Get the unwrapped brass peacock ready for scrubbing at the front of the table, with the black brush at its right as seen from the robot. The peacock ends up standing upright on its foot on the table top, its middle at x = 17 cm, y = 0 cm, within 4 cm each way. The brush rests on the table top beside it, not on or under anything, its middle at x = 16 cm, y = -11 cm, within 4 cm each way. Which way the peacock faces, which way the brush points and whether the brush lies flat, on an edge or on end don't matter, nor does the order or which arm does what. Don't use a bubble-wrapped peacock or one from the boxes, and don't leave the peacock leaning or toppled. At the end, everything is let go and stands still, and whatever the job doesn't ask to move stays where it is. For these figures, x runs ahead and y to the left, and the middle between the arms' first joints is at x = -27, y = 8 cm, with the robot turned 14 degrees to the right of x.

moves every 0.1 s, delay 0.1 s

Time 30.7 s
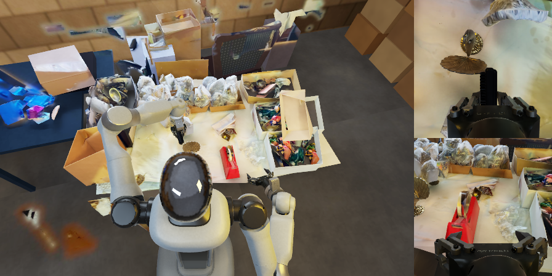C558 R575799384478559578596498529102e570759238 L471804438500600500404500470032e412684384

L561493471e529505507
L561499470e531512509
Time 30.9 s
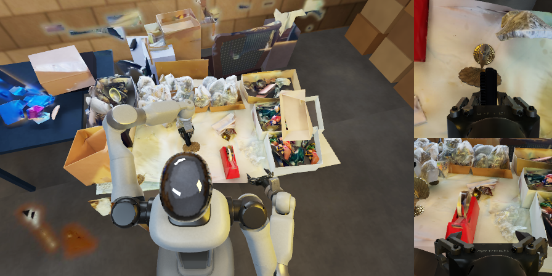C558 R575799384478559578596498529102e570759238 L483802433500600501404500471032e418684386

L562501470
L556515473
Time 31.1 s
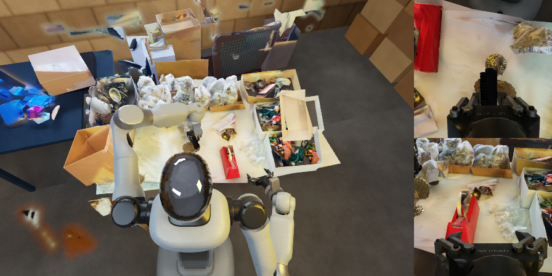C558 R575799384478559578596498529102e570759238 L498803426500600500404500471032e427687388

L549529478
L528544487e520544509
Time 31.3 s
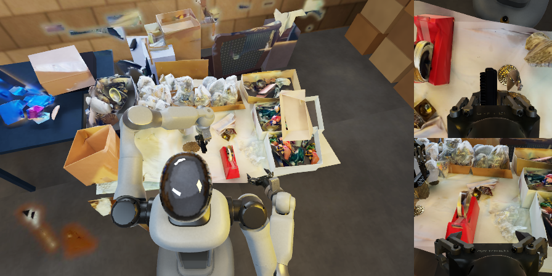C558 R575799384478559578596498529102e570759238 L505808422500600500404500472032e432691389

L513550496500501500490e509549508
L502550499
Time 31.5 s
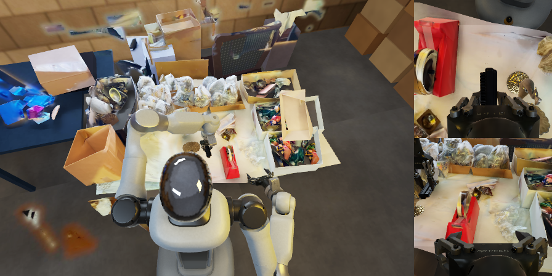C558 R575799384478559578596498529102e570759238 L508818421499600500404499473032e435699391

L504544501
L501538502
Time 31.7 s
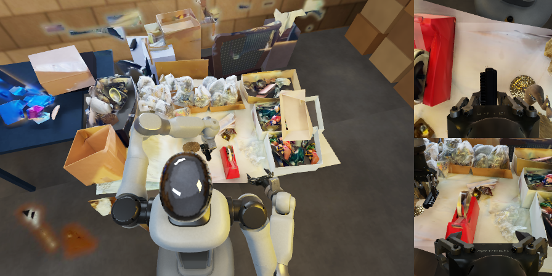C558 R575799384478559578596498529102e570759238 L509827421500600500404500473032e436706391

L500534502
L500526502
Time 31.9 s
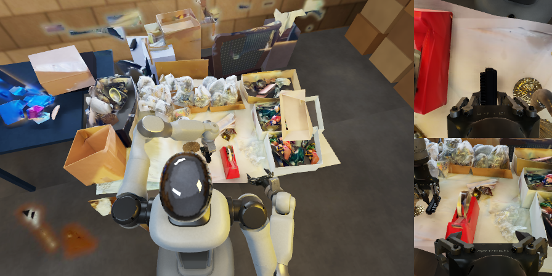C558 R575799384478559578596498529102e570759238 L508835421500600500404500473032e438711391

L501522502e502519499
L501515502e501515499
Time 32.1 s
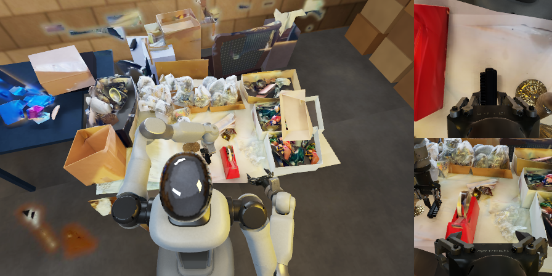C558 R575799384478559578596498529102e570759238 L508838421499600500404500473032e439714391

L502510500
L502503502
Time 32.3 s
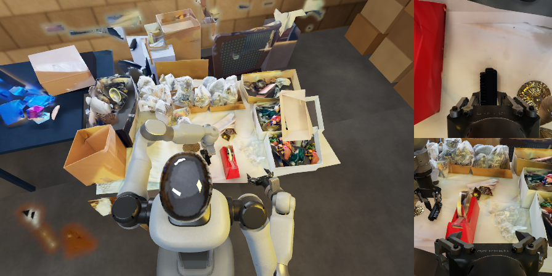C558 R575799384478559578596498529102e570759238 L508841421499600500404499472032e439716391

L502501501
L502501501
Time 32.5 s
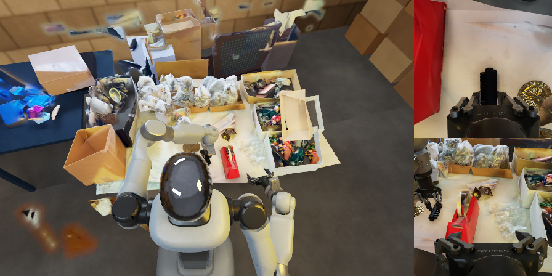C558 R575799384478559578596498529102e570759238 L508841421500600500404500473032e439716391

L502501501
L502500501
L502500501
L501500501
L501500501
L502500501
L502500501
L501500501
L501500502
L502500501
L502500501
L501500502
L501500502
L501500501
L502500501
L502500501
hold
L501500501
L501500501
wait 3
L501500501500500500521
L501500501500500500521
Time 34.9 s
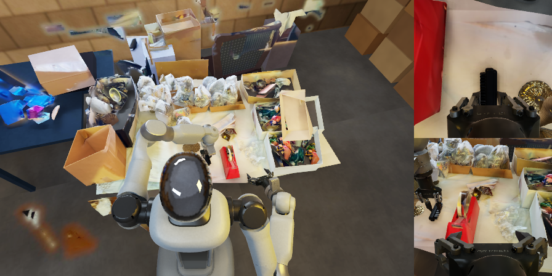C558 R575799384478559578596498529102e570759238 L508841421500600500404500473033e439716391

L501500500500500500518
L500500499500500500506
